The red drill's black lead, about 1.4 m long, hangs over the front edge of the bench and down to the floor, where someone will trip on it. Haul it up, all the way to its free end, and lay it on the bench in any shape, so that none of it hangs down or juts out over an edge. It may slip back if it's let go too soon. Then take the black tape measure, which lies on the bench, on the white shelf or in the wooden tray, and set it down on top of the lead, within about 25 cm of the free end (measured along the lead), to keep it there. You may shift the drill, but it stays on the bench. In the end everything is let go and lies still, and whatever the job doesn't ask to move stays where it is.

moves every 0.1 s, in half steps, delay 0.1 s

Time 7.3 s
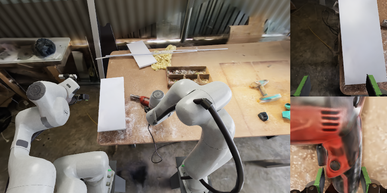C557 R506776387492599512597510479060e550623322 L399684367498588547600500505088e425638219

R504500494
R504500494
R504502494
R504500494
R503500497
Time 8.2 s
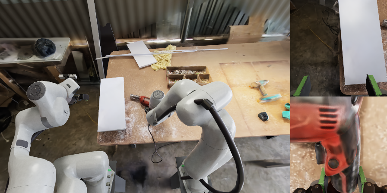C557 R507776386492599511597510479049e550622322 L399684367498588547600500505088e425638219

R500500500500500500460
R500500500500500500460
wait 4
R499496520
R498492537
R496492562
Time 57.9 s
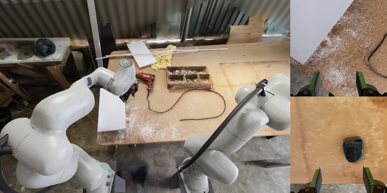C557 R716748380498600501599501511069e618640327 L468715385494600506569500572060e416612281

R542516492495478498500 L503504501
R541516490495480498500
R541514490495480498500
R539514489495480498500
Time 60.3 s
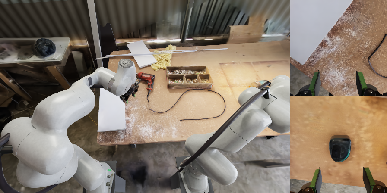C557 R723751379500600499597500523072e623645327 L468716385494600506569500572060e417612282

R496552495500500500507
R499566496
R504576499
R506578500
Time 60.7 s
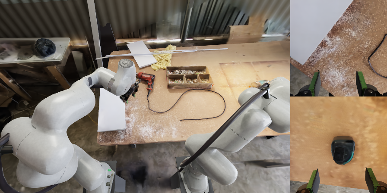C557 R722757378499600498597501523077e624646327 L468716385494600506569500572060e417612282

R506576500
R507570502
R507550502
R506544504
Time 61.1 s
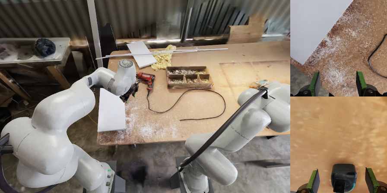C557 R722766377499600497597501524077e625650329 L468716385494600506569500572060e417612282

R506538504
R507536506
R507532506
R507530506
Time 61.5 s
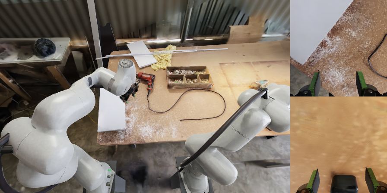C557 R722770377500600497597501524077e626652330 L468716385494600506569500572060e417612282

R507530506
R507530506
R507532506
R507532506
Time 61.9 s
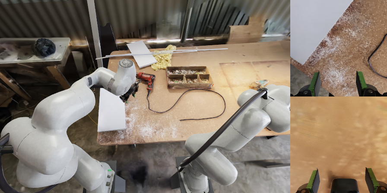C557 R722772377500600497597501524077e627653330 L468716385494600506569500572060e417612282

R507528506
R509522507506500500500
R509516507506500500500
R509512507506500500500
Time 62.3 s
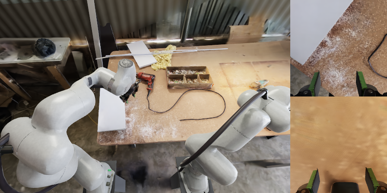C557 R722774377499600497597501524077e627654330 L468716385494600506569500572060e417612282

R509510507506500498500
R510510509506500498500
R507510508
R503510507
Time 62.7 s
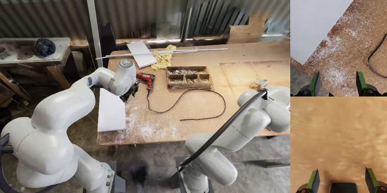C557 R722775377500600498597500524077e628654330 L468716385494600506569500572060e417612282

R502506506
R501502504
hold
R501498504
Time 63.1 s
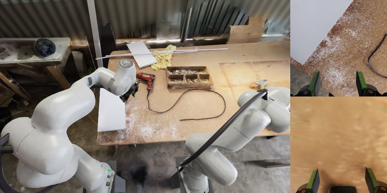C557 R723776377500600499597500524077e628655330 L468716385494600506569500572060e417612282

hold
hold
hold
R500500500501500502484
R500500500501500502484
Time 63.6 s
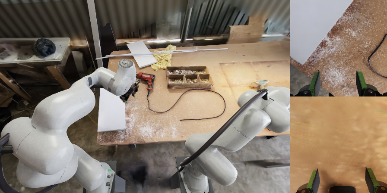C557 R723776378501600500597500524076e628655330 L468716385494600506569500572060e417612282

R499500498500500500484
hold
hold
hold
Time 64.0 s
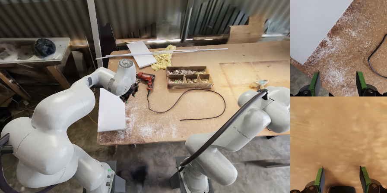C557 R723776378500600500597500524060e628655330 L468716385494600506569500572060e417612282

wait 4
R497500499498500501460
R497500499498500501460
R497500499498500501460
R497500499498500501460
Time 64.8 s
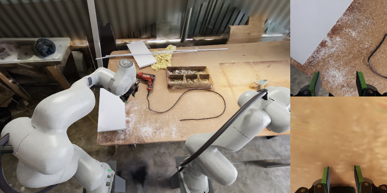C557 R723776378500600500597500524029e628655330 L468716385494600506569500572060e417612282

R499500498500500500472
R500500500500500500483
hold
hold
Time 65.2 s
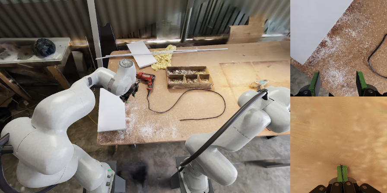C557 R723776378500600500597500524001e628654330 L468716385494600506569500572060e417612282

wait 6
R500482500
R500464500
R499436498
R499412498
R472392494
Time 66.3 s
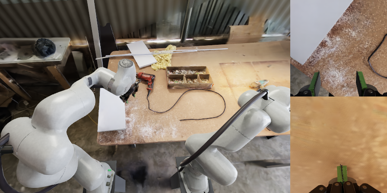C557 R723771379500600500597500524001e627652329 L468716385494600506569500572060e417612282

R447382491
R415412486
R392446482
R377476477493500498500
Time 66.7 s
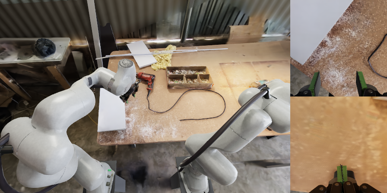C557 R717757380499600502597501525001e621644327 L468716385494600506569500572060e417612282

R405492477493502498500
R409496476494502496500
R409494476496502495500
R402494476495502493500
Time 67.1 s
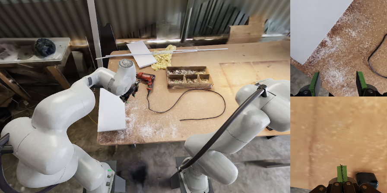C557 R703758380497600501597502526001e614636325 L468716385494600506569500572060e417612282

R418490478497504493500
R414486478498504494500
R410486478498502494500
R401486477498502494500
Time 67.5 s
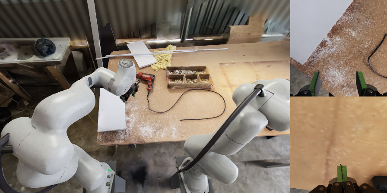C557 R692758379497600500597502526001e608631323 L468716385494600506569500572060e417612282

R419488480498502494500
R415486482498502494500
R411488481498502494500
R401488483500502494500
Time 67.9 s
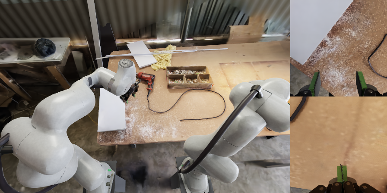C557 R680758379497600500596503526001e603626320 L468716385494600506569500572060e417612282

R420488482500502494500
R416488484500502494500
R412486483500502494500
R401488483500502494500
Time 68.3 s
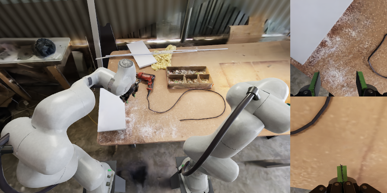C557 R668758378498600499596503527001e597623317 L468716385494600506569500572060e417612282

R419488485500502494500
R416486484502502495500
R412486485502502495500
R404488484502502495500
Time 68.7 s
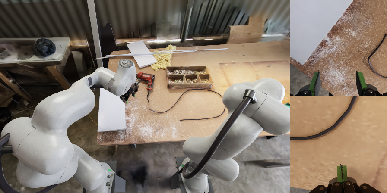C557 R655758378497600499596503527001e592619313 L468716385494600506569500572060e417612282

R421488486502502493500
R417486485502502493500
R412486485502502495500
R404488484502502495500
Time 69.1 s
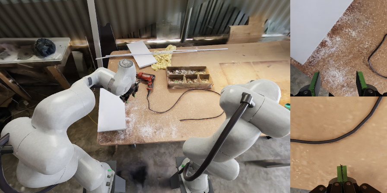C557 R645758378498600498596503527001e588617310 L468716385494600506569500572060e417612282

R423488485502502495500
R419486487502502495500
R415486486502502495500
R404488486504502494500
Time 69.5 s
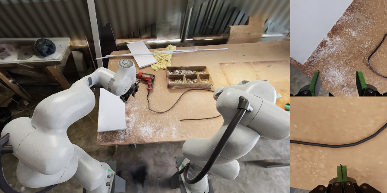C557 R633758378497600498596503527001e584616307 L468716385494600506569500572060e417612282

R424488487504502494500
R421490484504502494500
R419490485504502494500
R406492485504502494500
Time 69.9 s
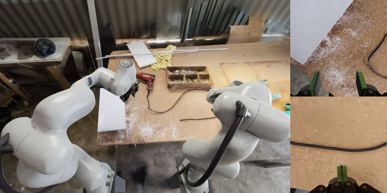C557 R620759377498600498596503527001e579614303 L468716385494600506569500572060e417612282

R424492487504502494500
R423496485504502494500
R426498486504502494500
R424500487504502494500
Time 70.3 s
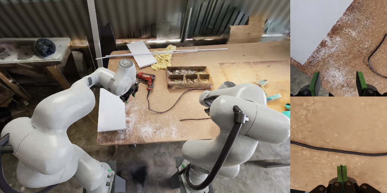C557 R608760377498600498596503527001e576613301 L468716385494600506569500572060e417612282

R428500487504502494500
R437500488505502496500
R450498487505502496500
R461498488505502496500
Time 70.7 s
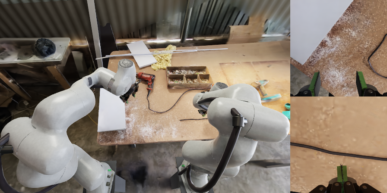C557 R600762377499600497596502528001e575613301 L468716385494600506569500572060e417612282

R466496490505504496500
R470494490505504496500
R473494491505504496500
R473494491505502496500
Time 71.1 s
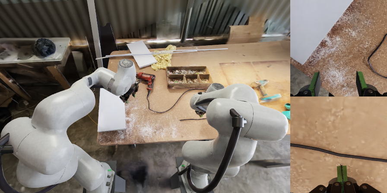C557 R596763377499600497596502528001e574613301 L468716385494600506569500572060e417612282

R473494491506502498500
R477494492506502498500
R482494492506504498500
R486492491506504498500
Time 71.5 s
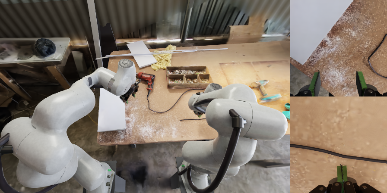C557 R594763377499600497596502529001e574613301 L468716385494600506569500572060e417612282

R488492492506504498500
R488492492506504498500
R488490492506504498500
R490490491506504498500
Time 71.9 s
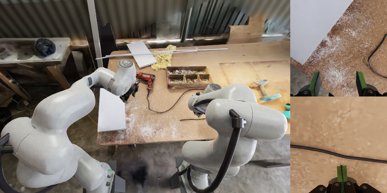C557 R593763376499600498596501528001e573613300 L468716385494600506569500572060e417612282

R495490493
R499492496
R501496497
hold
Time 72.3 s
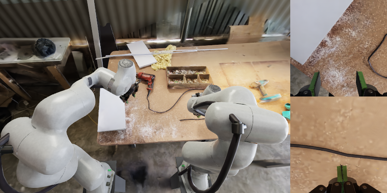C557 R592762375500600500596500527001e572613298 L468716385494600506569500572060e417612282

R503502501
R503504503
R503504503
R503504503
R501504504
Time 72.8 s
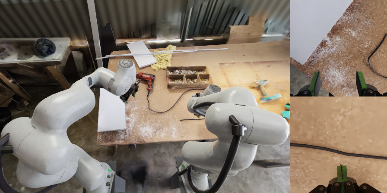C557 R592761375500600500596500526001e572613297 L468716385494600506569500572060e417612282

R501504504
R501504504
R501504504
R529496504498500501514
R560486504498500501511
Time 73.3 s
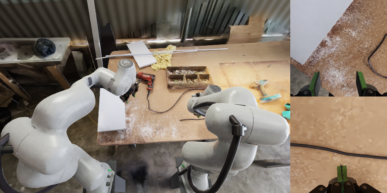C557 R593761375500600500597500526002e573613297 L468716385494600506569500572060e417612282

R564484505497498499510
R579478503497496499514
R589474502496496500515
R599470500496496500515
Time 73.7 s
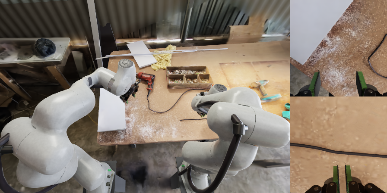C557 R602759376500600501597499525025e574613296 L468716385494600506569500572060e417612282

R582476500496496500500
R583478497496494500512
R585478497496494500512
R595478495496494500511
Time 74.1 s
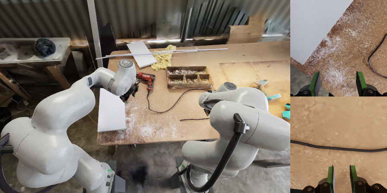C557 R614755376500600502597499525039e576613296 L468716385494600506569500572060e417612282

R580484496496496500500
R585488492494496500511
R589490491494496500511
R600490491494494500510
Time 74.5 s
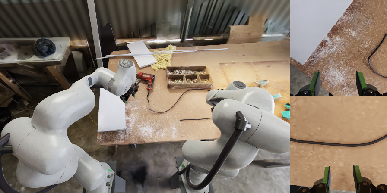C557 R625752376501600502597499524050e578613296 L468716385494600506569500572060e417612282

R583492491494494502500
R586494490494496502507
R588496489494496502507
R596496488496496501506
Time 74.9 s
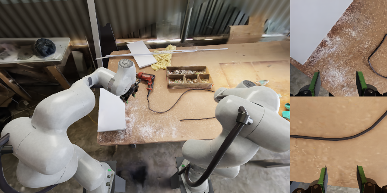C557 R637751375501600501597499525057e581614299 L468716385494600506569500572060e417612282

R579498488
R579500488497496503504
R581500487495498504505
R592500488498498505500
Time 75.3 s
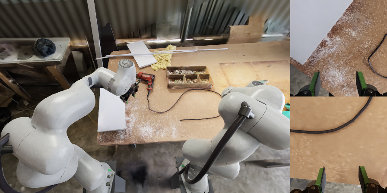C557 R651750372503600500597497525061e585615303 L468716385494600506569500572060e417612282

R576502492498498505500
R578504491498498505500
R579506493498498507500
R587504492498498507500
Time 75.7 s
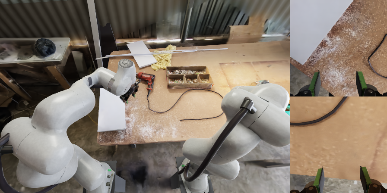C557 R662750370503600499597497525062e588616306 L468716385494600506569500572060e417612282

R572504493500498506500
R577504493500500506507
R579506493501500508507
R589504491501500508506
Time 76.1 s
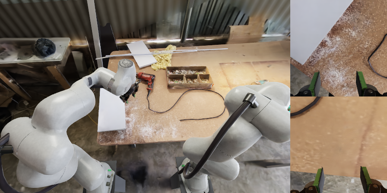C557 R675750367503600499597497524068e593619310 L468716385494600506569500572060e417612282

R572506493501498508500
R575506494500498506500
R578508495501498508500
R588506495503498507500
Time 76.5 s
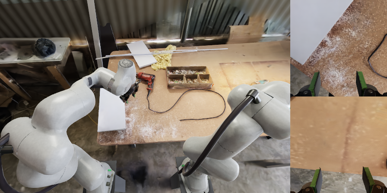C557 R687750365503600498597497524069e598622314 L468716385494600506569500572060e417612282

R574506497503498507500
R578508495503498507507
R580508495503498507507
R590508495503498507506
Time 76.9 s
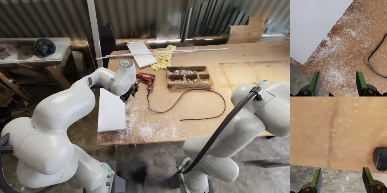C557 R697750363503600498597497524075e603625317 L468716385494600506569500572060e417612282

R574508497503498507500
R577510498503498507500
R577510498503498507500
R579508499503498507500
